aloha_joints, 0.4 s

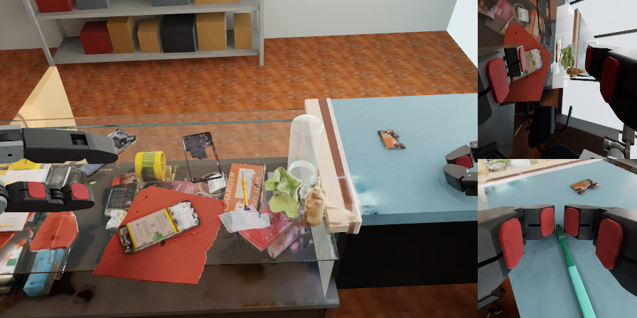R joints 6 41 100 19 -138 -95 71, 595 -456 22, 43 75 -51, 86 -51 -1, 8. L joints 15 65 -89 -94 -83 113 -69, 493 252 161, 40 -76 -51, 2 -55 83, 106. Camera -3 -2 676, 71 0 -71, -3 -100 -3
[0.262, 1.129, -1.551, -1.646, -1.450, 1.966, -1.212, 1.00, 0.099, 0.714, 1.751, 0.324, -2.408, -1.658, 1.234, 0.07]

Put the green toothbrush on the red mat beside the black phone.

[0.262, 1.129, -1.551, -1.646, -1.450, 1.966, -1.212, 1.00, 0.113, 0.722, 1.749, 0.337, -2.411, -1.646, 1.238, 0.00]
